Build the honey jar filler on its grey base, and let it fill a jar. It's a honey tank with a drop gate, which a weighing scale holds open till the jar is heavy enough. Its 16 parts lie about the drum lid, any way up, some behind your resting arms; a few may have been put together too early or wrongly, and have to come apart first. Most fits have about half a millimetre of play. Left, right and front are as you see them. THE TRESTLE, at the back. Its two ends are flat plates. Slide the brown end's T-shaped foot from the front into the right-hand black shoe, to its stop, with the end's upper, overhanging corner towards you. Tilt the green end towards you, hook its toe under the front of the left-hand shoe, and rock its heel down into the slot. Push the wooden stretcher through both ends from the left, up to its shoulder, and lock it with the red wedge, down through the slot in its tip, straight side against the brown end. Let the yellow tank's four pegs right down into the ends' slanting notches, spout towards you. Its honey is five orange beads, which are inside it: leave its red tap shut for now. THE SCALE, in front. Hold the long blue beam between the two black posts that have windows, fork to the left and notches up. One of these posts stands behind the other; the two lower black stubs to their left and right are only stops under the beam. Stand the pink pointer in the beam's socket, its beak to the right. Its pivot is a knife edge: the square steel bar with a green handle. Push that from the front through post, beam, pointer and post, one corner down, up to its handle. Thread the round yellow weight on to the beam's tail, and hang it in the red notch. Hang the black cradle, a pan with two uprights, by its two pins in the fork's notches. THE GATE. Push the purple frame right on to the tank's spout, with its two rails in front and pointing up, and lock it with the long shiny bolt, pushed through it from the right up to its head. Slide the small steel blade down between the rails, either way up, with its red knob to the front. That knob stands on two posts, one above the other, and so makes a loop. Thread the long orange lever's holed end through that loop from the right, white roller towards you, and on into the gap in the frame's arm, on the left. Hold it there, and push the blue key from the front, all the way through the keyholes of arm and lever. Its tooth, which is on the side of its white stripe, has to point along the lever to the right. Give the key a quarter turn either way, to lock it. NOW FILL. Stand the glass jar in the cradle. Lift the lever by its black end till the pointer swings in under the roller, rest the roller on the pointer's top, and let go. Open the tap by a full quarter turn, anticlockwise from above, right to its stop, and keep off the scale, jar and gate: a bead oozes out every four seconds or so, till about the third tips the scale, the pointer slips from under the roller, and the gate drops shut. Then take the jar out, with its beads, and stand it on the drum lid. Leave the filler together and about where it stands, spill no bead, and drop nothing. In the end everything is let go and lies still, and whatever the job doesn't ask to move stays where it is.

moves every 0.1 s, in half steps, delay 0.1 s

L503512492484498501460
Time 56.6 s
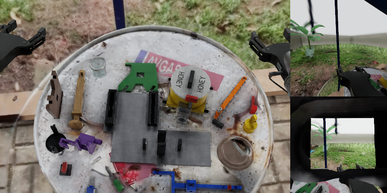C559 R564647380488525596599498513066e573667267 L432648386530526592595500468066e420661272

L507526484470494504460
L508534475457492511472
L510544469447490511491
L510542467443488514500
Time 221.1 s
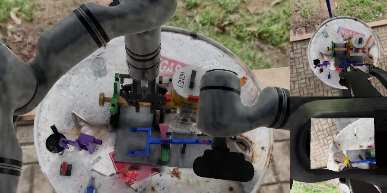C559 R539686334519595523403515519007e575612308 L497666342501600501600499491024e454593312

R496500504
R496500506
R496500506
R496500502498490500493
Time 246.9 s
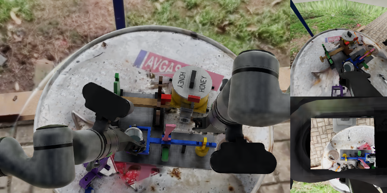C559 R532673333501597525400500504017e581605306 L490693338530585544582501442055e411630298

hold
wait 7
R496492524506504498509 L493482490
R491484549510506497509 L487464483
R485474573516508497506 L483456481
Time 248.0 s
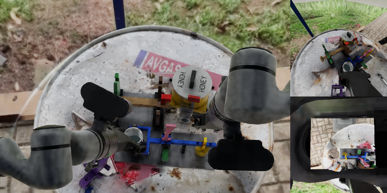C559 R531672336502596527400500506022e580604307 L489691336531584544582500442055e411628298

R484470589520512497500 L483456481
R480466601522512499500 L489476491
R479466608522512499500 L494494498
R480478599520512497500
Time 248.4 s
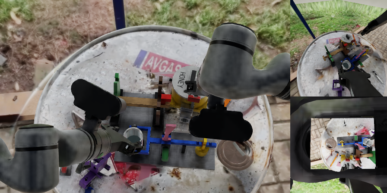C559 R529666355507591540401501515025e572601308 L487684334531584544582500442055e409624299

R481490585518510497500
R490514559510504499500
R498530540
R503524518
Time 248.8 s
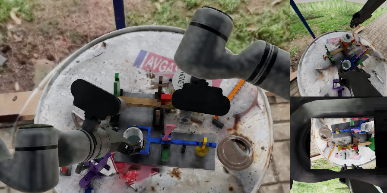C559 R526666372510587549402500520025e565601309 L487684333530585544582500442055e409623299

R500510504
hold
hold
hold
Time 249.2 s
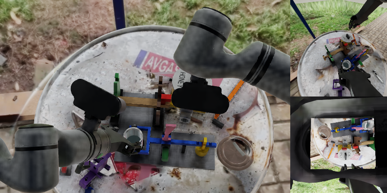C559 R526668373510587548402500521025e564604309 L487684333530585544582501442055e409623299

hold
R500518500
R500532500
R502556500
R500568502
R502574506
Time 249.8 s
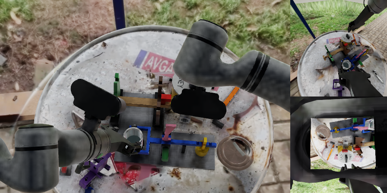C559 R527677374510587549402500521025e565608309 L487684333530585544582501442055e409623299

R501572512
R505556516
R503540514
R503520510
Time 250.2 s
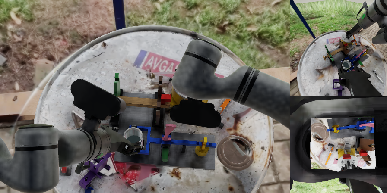C559 R527689377510587549402500521025e564614309 L487684333530585544582501442055e409623299

R500508502
hold
hold
R500500500500500500474
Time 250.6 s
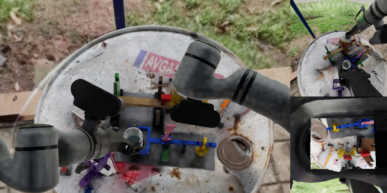C559 R527690377510587548402500521025e564615309 L487684333530585544582501442055e409623299

R500500500500500500474
R500500500500500500486
R500500500500500500489
R500500500500500500489
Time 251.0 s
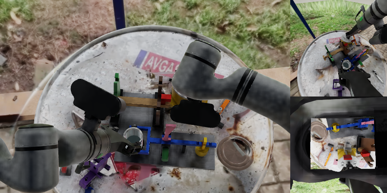C559 R527690377510587548402500521011e564615309 L487684333530585544582501442055e407623297

R500500500500500500489
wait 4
R500476500 L474498498496502494500
R500452500 L446498495489506491500
R501420510504496500490 L412500495491504487500
R503400520506492502490 L399496494497502482500
R503390520506490502490 L401502492501496486500
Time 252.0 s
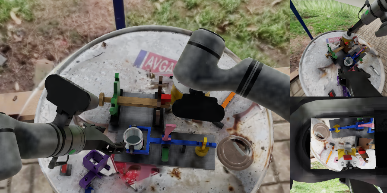C559 R527679376509588547402500517011e565609309 L473682332542582538576491436055e393619279

R501386520506488502490 L417502493505494490500
R485390515506484504490 L455504493502496494500
R473396510504482504490 L482504497
R448420497504482502490
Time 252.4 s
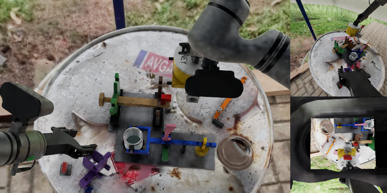C559 R526661377503587549400500507011e566600309 L463682331545580541577489437055e385616262

R427438487506484504490
R408468470502490502490
R404486464
R403500456502500500490
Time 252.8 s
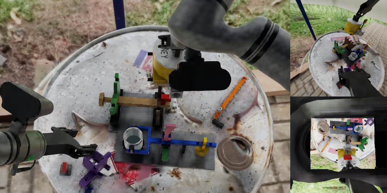C559 R509653372498587549400499499011e555595307 L463682331545580541577489437055e385616262

R409506456502506500490e415506485
R425516461502510498490e419512483
R436524464502510498490
R463532478502506498490
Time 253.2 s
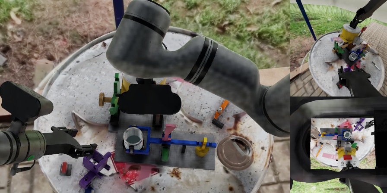C559 R493658362502588548400499507011e542596305 L463682331545580541577489437055e385616262

R484534493
R498516504
R500500506
R499490508
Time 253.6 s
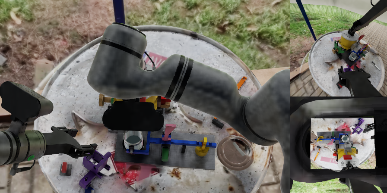C559 R491663361503588548400500507011e538599304 L463682331545579541577489437055e385616262

R499490508
R499490508
R499490508
R498492506
R500494504
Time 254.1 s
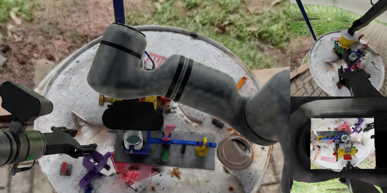C559 R491663361503587549400500507011e538599304 L463682331545579541577489437055e385616262

R500496502
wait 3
R500498500
R502496502500502498490
hold
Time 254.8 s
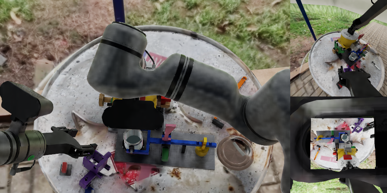C559 R491661362504587549400500508011e538599304 L463682331545579541577489437055e385616262

hold
R498510496
R498516496
R500518500
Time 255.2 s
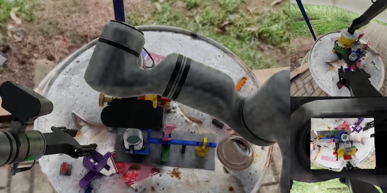C559 R491662362504587549400500508011e537599304 L463682331545579541577489437055e385616262

R502516506
R502516506
R502516506
R502516508
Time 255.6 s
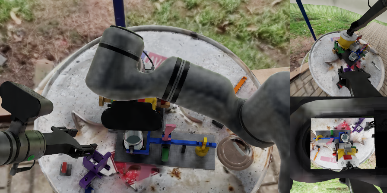C559 R491665362504587549400500508011e537600304 L463682331545579541577489437055e385616262

R502510506
R502504502
hold
hold
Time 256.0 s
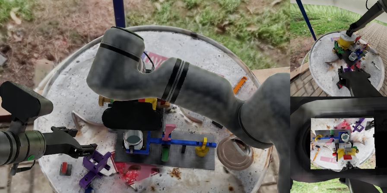C559 R491666363504587549400500508011e537601304 L463682331545579541577489437055e385616262

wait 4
R500506502
R500510506
R500512508
R502512508
R500512508
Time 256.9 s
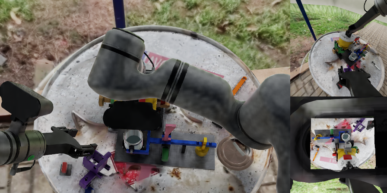C559 R491668364504587549400500508011e537602304 L463682331545579541577489437055e385616262

R500512508
R500512508
R500506504
hold
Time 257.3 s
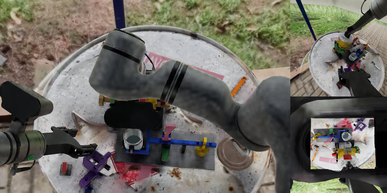C559 R492670366504587549400500508011e536603304 L463682331545579541577489437055e385616262

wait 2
R500502500500500500514
R500502500500500500511
R500502498498500500508
R502504494
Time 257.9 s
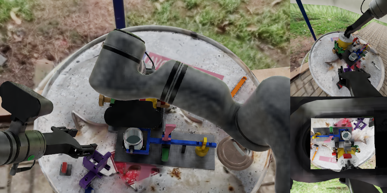C559 R492670367504587550400500508021e536603304 L463682331545579541577489437055e385616262

R500504494
R498502496
hold
hold
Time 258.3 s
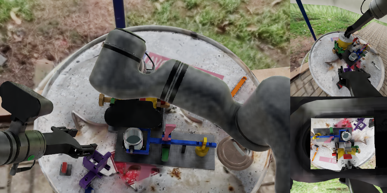C559 R492670366504587549400500508021e536603304 L463682331545579541577489437055e385616261

hold
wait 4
R499480486500498500500 L476500501
R498458474500496500500 L450500503
R492450466494480504500 L436504502
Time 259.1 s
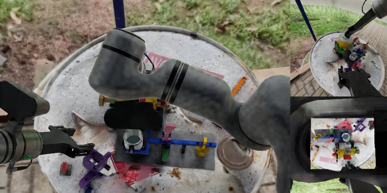C559 R491667363503587549400500506021e539602305 L458682332545579541576490436055e385615259

R488454461489466509500 L440504498
R483472449485452515500 L466502498
R472486436485442517500 L490502497
R467500426487440521500
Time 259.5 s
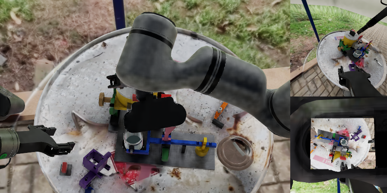C559 R485660351480591537405491470021e550601308 L451682332545579541577489437055e384614253

R461508420489440523500
R467534428492442525500
R470554436494444526500
R477578457495458520500
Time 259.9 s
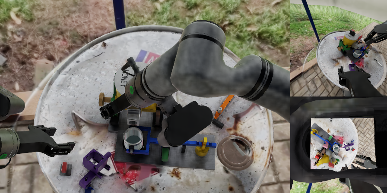C559 R478664337455587519427477435021e562610309 L450682332545579541577489437055e384614253

R476588473497470518500
R475578488497482510500e501576484
R474562496496494504500e483552487
R480532497
